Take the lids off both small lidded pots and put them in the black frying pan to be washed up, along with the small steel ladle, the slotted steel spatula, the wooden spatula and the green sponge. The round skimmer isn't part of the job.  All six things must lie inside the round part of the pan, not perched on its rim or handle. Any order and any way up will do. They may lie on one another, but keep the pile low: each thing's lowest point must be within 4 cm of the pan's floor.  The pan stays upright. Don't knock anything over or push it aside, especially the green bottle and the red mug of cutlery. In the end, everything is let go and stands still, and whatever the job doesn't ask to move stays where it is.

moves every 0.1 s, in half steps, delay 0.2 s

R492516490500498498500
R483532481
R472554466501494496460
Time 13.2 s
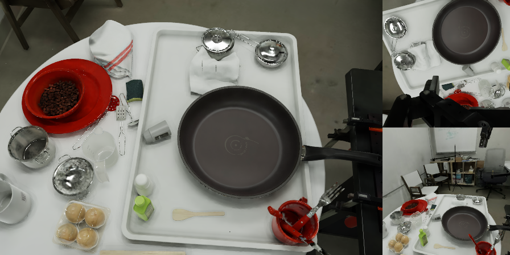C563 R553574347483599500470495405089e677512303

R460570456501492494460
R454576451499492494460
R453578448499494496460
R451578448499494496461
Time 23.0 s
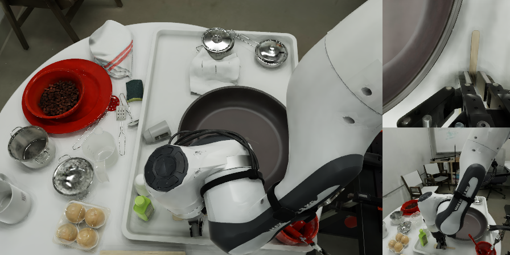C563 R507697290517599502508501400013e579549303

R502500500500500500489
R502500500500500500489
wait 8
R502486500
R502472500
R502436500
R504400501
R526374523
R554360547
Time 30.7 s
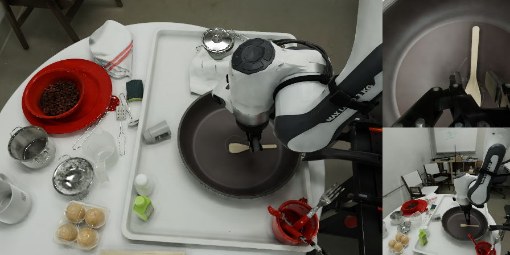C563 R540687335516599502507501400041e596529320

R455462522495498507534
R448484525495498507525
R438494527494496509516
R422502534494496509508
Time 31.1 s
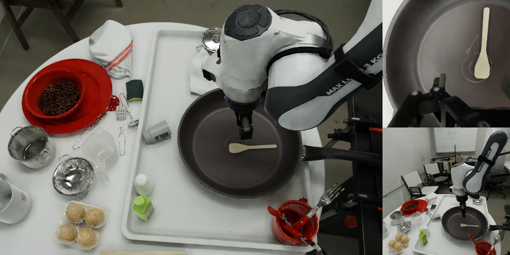C563 R532676341511599503506502400077e601525321

R436508525495496507500
R432512528495498507500
R425514531494498509500
R414512537494496509500
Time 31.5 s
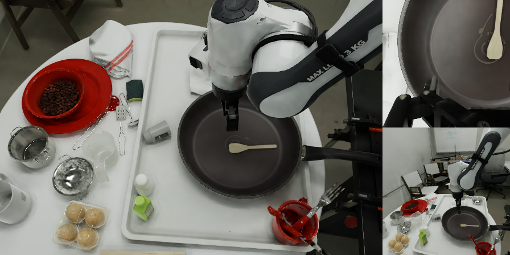C563 R523674347507600503506502400089e599527323

R432512528495496507500
R429512529495496507500
R423512530494496509500
R414512537494496511500
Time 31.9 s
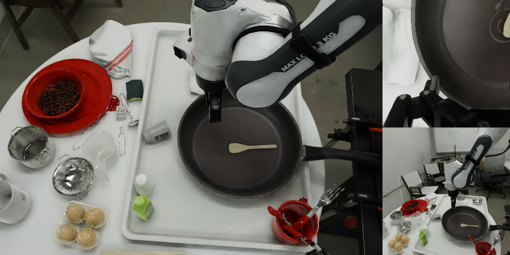C563 R513674352503600503506503400089e595531326

R432512528495498507500
R427514529495498507500
R421514532494496509500
R410512536494496511500
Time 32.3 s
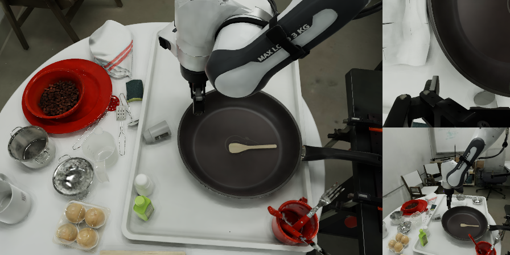C563 R504674358499600503506503400089e592536329

R430512527494496509500
R427514531494496509500
R421514532494496509500
R409512538494496511500
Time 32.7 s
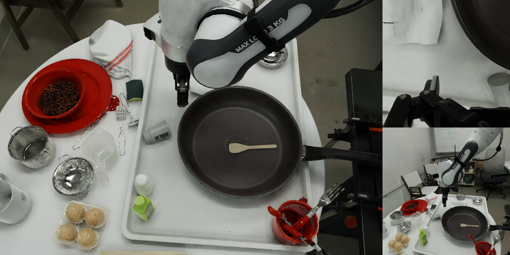C563 R494674364495600502506503400089e588541331

R425512529494496509500
R423518530494496509500
R418522533494496509500
R407522537494496511500
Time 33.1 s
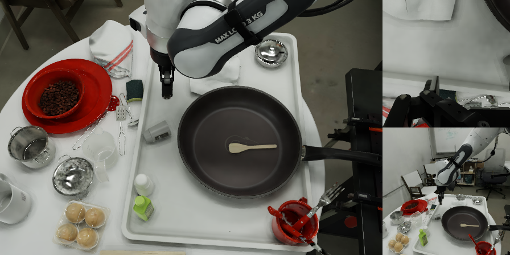C563 R484674369491600502505502400089e585548334

R423522528494496509500
R430534527494496509500
R437544523494496509500
R439546521494496511500
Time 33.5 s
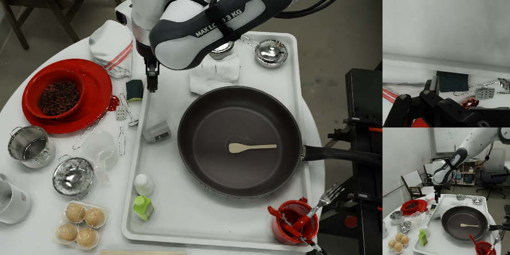C563 R474675375488599501505502400089e581557337

R444546518494496509500
R451540513496496509500
R460534509497494507500
R467530504497494507500
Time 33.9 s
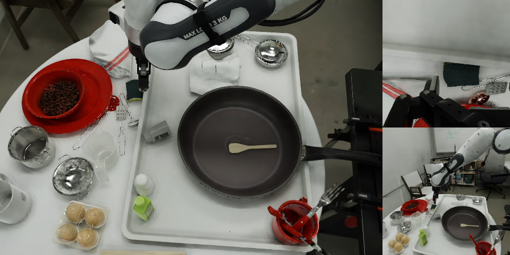C563 R468680378485599501505502400089e578566339

R473528501495494505500
R478526500495496505500
R480526500495496505500
R482526499495496505500
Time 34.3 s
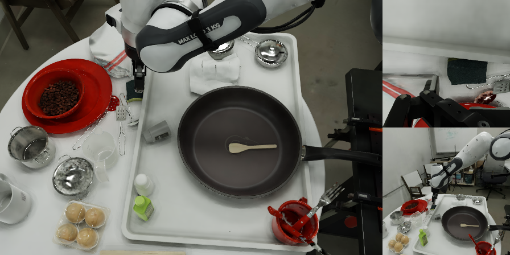C563 R465684380484599501505502400089e577572340

R484524497495496503500
R487518495495494503500
R487514495495494503500
R489510494497494504500
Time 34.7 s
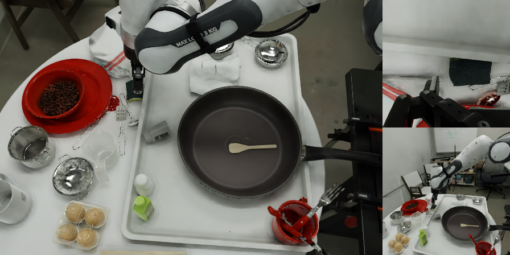C563 R464686381483599501505502400089e576575340

R491508494497496504500
R491508492497496504500
R493508493497496504500
R493508495497496504500
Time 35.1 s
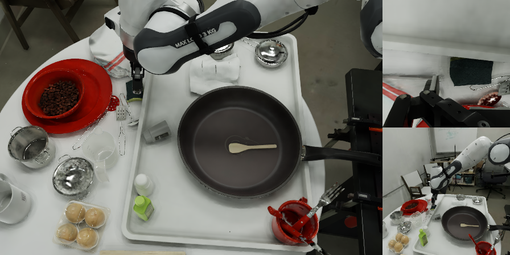C563 R463687381483599501505501400089e576577340

R494506497
R494504499
R496500501
hold
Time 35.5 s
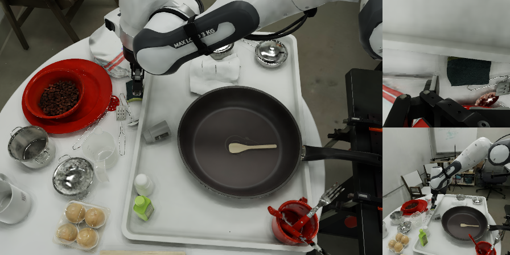C563 R463688380482598499507500400089e576577340

hold
hold
hold
hold
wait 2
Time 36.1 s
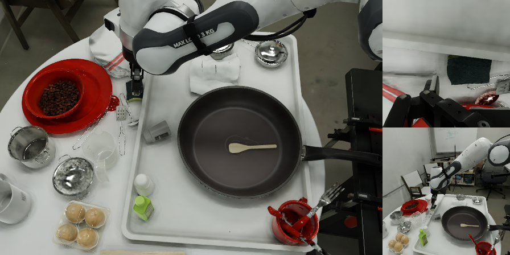C563 R462688380482598499507500400089e576578340

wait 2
R498512498500498502500
R494522499
R490534498
R488540500
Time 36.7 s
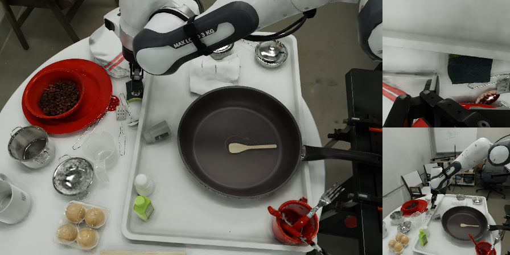C563 R462688380481598499507500400089e576578340

R486538501
R483532503
R483526503
R485522503
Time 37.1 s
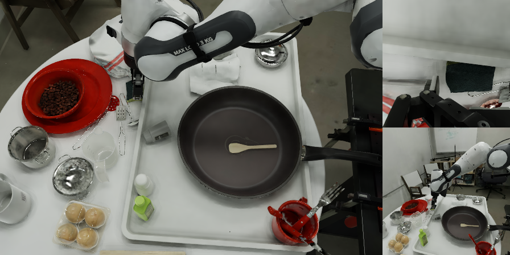C563 R462694380481598498507499400089e576583341

R486518501
R488514500
R490512498
R490514498
